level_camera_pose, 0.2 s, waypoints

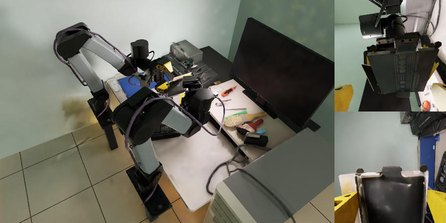R 64 589 679, -28 4 96, -6 100 -6, 82. L 5 570 703, 70 1 -72, -1 100 0, 94. Camera 787, -1 73 68, 100 1 0
R516647420472504596494600494082 L501642426570501428499600500094

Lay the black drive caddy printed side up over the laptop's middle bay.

R518643421476502597498600498065
